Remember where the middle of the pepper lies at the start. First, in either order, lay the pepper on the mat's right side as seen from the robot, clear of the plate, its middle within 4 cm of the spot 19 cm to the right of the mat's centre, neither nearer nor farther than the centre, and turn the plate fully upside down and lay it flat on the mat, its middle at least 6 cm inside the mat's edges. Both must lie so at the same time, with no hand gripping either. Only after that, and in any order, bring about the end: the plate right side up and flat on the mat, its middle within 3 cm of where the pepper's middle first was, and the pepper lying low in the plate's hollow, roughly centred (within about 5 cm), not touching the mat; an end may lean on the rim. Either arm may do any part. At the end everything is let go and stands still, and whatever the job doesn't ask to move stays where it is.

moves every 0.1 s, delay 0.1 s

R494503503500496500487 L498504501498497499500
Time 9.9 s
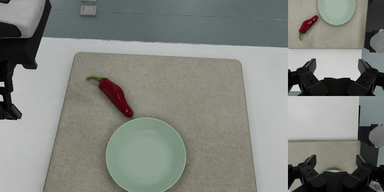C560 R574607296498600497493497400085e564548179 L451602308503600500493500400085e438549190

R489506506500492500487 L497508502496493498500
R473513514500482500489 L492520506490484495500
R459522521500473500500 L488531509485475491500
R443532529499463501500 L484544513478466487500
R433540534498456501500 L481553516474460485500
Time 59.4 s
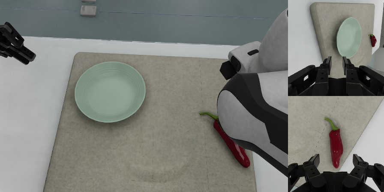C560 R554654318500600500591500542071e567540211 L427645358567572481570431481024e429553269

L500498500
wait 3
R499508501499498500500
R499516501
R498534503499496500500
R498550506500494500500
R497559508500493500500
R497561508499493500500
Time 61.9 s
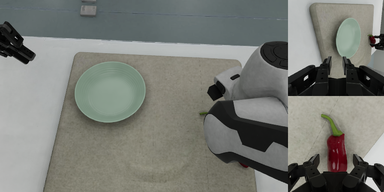C560 R553676319500600500587500549071e565541228 L427645358567572482569430482024e428553269

hold
hold
hold
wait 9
R501498499500500500460
R501498499500500500460
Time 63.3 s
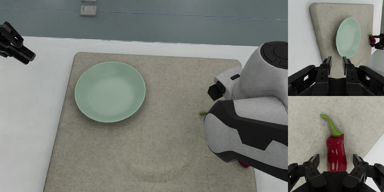C560 R553676320500600499587500549070e565541229 L428645358567572482569430481024e428553269

R501498499500500500460
R500498499500500500460
R500498499500500500460
R500498499500500500461
R500494499500500500462
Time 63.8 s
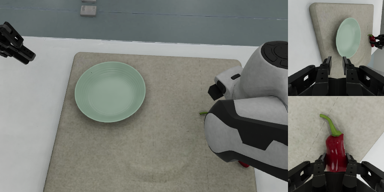C560 R553676320500600500587500549038e565541228 L428645358567572482569430481024e428553269

R500489499500500500462
R500477498
R500466498
R500463499
R500465499
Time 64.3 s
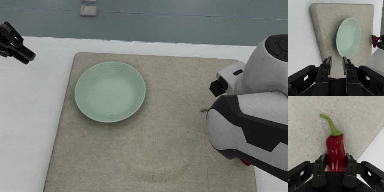C560 R553670320500600500587500549038e565540224 L427645358567572482569430481024e428553269

R500477499
R500489499
R500498499
R500502499
R500503499
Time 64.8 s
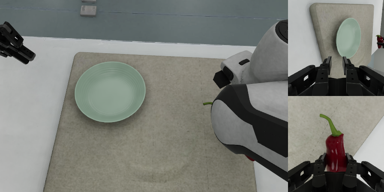C560 R553663319500600501587500549038e566540217 L427645358567572482569430481024e428553269

R500503499
R500503500
R500502501
R500502501
R500502501
R499502502
R499502502
R499502502
R499501502
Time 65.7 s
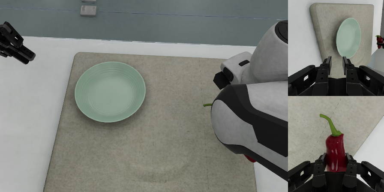C560 R553663319500600500587500549038e566540218 L427645358567572482569430481024e428553269

R500500502
R500500502
hold
hold
hold
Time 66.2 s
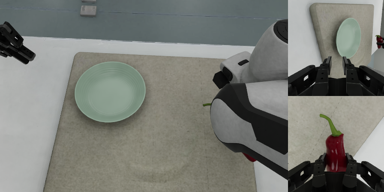C560 R553663319500600500587500549038e566540218 L427645358567572482569430481024e428553269

hold
R494497502
R488495505
R472490511501500500490
R458487516501500501490
R440486521502502501490
R427486525502502502490
R419491528502503503490
